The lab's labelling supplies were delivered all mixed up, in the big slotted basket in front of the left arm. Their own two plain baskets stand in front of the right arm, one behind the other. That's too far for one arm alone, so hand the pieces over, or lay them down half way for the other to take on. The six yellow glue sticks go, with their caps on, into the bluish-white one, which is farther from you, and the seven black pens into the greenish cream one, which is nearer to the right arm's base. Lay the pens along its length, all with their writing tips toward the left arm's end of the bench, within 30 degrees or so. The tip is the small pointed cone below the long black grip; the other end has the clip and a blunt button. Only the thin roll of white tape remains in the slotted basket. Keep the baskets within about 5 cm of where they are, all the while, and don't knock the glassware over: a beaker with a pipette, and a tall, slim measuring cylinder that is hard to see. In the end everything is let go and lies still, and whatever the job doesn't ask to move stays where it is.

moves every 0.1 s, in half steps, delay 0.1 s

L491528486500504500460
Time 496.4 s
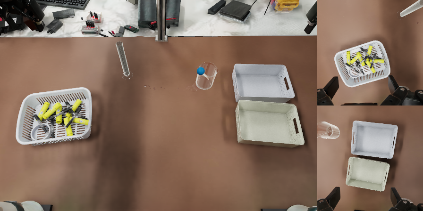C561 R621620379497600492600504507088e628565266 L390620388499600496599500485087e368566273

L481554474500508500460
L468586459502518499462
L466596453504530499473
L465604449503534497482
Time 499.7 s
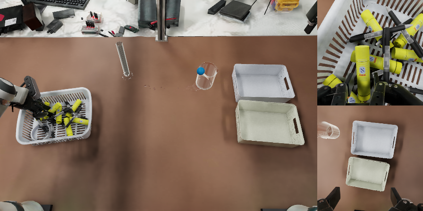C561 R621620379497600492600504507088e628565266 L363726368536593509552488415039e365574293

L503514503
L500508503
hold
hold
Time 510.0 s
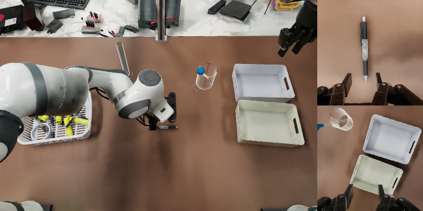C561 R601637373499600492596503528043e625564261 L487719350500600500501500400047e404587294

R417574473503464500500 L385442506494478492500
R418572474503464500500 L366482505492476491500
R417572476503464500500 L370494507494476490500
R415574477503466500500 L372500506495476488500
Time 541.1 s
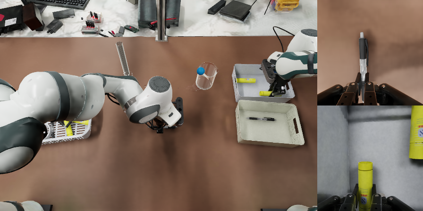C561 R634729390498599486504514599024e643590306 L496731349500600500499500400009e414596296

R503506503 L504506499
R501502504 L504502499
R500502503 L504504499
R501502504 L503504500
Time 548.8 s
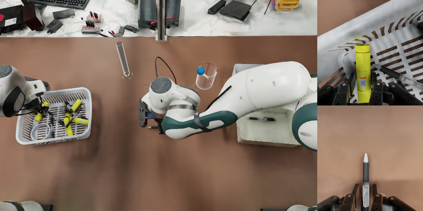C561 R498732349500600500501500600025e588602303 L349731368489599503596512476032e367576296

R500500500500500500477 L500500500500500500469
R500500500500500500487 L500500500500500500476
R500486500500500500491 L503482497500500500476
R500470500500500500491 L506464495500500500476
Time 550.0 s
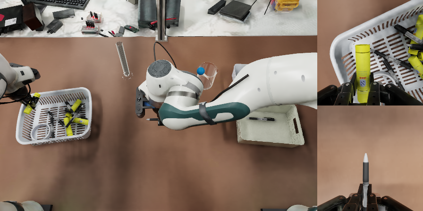C561 R498711349501600501501499600009e592592298 L353704365489599503597511476024e362565270

L499504498
hold
hold
hold
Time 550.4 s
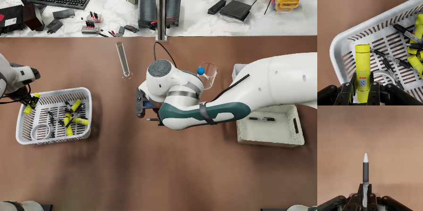C561 R498710349501600500501500600009e593592298 L353704364489599503596511476024e362565269

R530498498 L533502496500502500490
R558496498498500501491 L566502492500506500490
R593492495494502502491 L606502487500518497490
R604492491491502502491 L616500486500526497490
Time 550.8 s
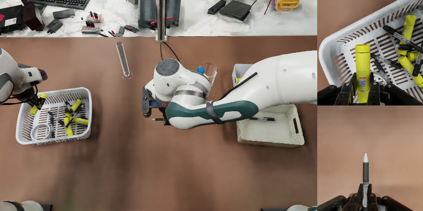C561 R506710349501600499501501600009e597588296 L363704363489599503595511472024e364565269

R612492490488502502491 L622502484499532496490
R610492488487502500491 L623502485497536497490
R610492488486502502491 L622504487497536497490
R610492488487502500491 L622504489497536497490
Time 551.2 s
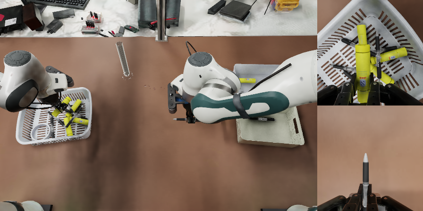C561 R530709348500600490503510599009e609579292 L389704360492600505585510448024e368565269

R612492490488504502491 L623504488496536495490
R609490490488504502491 L623502488496534495490
R609490490487502503491 L620502488497534497490
R609490490486502502491 L622502487497536497490
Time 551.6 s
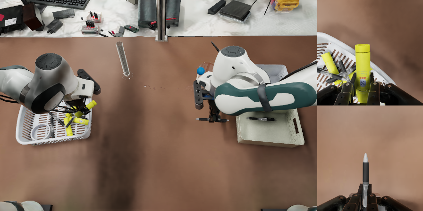C561 R554707346499598481506519598009e618573285 L416705358496600505568507427024e375566272

R609492490487502500491 L622502487496536498490
R609492490487502500491 L620502488496536498490
R610492491488502502491 L622502489496536498490
R610490494488502502491 L622504487494536500490
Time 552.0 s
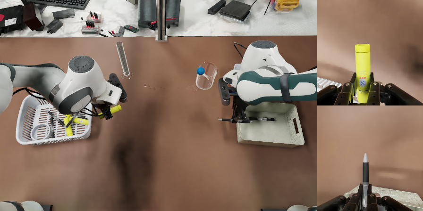C561 R578706344498596472507528596009e623570279 L442706355498600505544505410024e383569278

R610496491487502500491 L620504488494536500490
R608500488486502502491 L622502489494536500490
R600524479488502502491 L620504488496536498490
R593544471490502501491 L622508489496536501490
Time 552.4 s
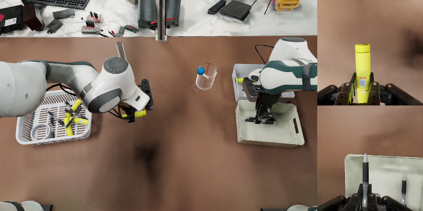C561 R601706342496593463509538592009e628569277 L468707351500600502517502402024e393575285

R559574461 L612536490496526501490
R534586463 L601560493498518501490
R511574470 L567584499500508500490
R505554478 L541586499
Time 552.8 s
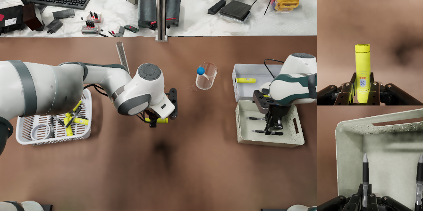C561 R613721334496591459509541591009e632571282 L491716349500600500499500400024e405586293

R499532490 L514564504
R501528489 L508542504
R501520492 L504520502
R500516494 L501514502
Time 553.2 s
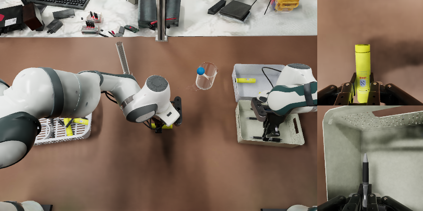C561 R613728331496591459509541591009e634573286 L494729349500600500499500400024e411595297

R500506500 L500508503
hold
hold
hold
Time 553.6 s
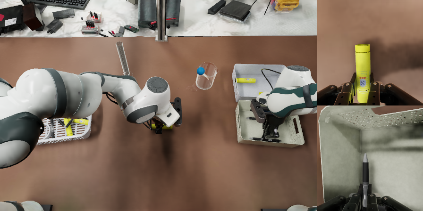C561 R613729331496591460509541591009e634574287 L495731349500600500500500400024e412596298

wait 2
R500500500500500500514 L500498500500500500524
R500500500500500500511 L500498500500500500524
R501482507500500500511 L497472500500500500524
R502464514 L496448498500500500517
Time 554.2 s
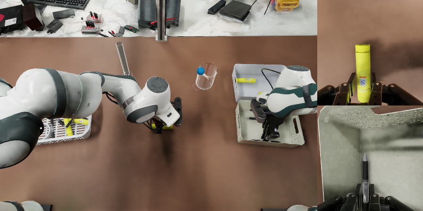C561 R613729331496591460509540591019e634573287 L495730349500600500499500400035e411595297

R499438524 L477414501498502501508
R495428528 L459402503497504500500
R474424535504500502500 L421420512499510498500
R458424538506500500500 L395444515499514498500
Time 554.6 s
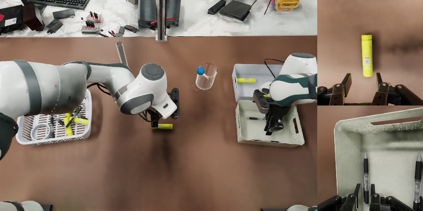C561 R612716337496592461510539591020e631570281 L488712351499600501497501400048e404585293

R429442528508498501500 L379480515497516500500
R413462521510498499500 L382494521497518497500
R400492511510498499500 L382502518497518497500
R400506508512498498500 L379502518500518497500
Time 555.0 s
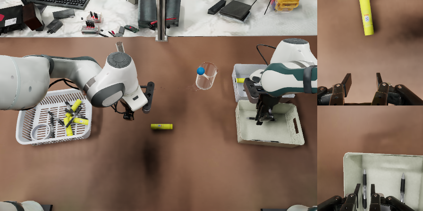C561 R597706343497594467508533594020e626568276 L463707356499600500484500401048e390576288

R400512508511498501500 L379498518500518497500
R403514509513498500500 L382500518500518497500
R404512507513498500500 L380502522499518498500
R401514507512498498500 L380502522499518498500
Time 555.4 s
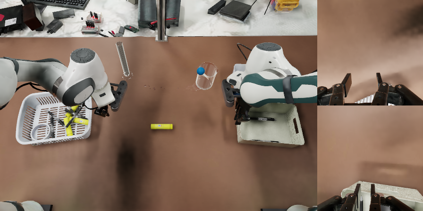C561 R575707344498597476506524597020e622569278 L436707360499600500471500404048e380570283

R401514507510498499500 L382500521500518497500
R401514510511498501500 L379500521502518499500
R403512509513498500500 L380500519502518499500
R401512507512498498500 L383502522500518497500
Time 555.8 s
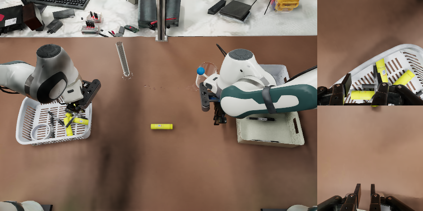C561 R554710346499599484505516599020e617573285 L410707365499600500458499409048e373568280

R400512508512498498500 L382502524500518497500
R402514511511498501500 L379502523500518500500
R404512510511498501500 L380500522500518500500
R401512510512498498500 L380500522500518500500
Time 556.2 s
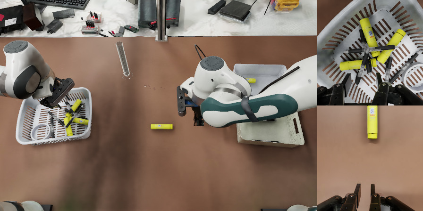C561 R533712347499600493503507600020e610579291 L384708370500600500446500416048e368567279

R404512510510498499500 L380500522500516497500
R408512509507498499500 L384502524500514497500
R430508509 L407502520499510498500
R444506508 L430502517
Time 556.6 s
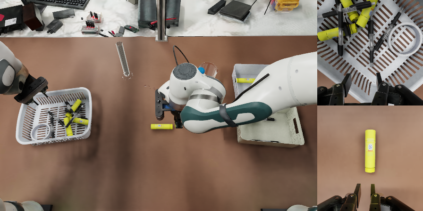C561 R513715348499600499501501600020e601585296 L358707374500600500438500422048e363568281

R474502503 L472500510
R495502504 L493502504
R504500502 L506502500
hold
